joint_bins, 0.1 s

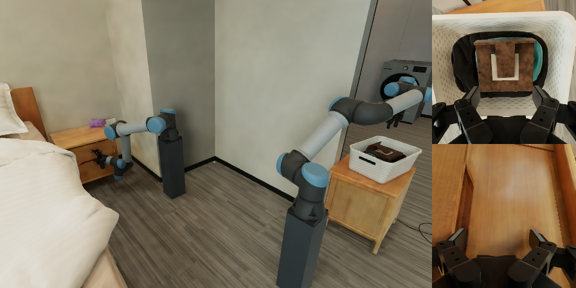R joints -240 15 70 -272 -88 -95, 460 -1120 331, 52 -84 13, 1 16 99, 85. L joints -14 -37 27 -80 -90 -91, -835 666 768, 0 -1 -100, -98 22 -1, 72. Camera 977 1015 1338, -61 -67 -42, -74 67 0

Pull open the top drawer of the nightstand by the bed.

129 128 129 127 127 128 255 128 128 128 128 128 128 217
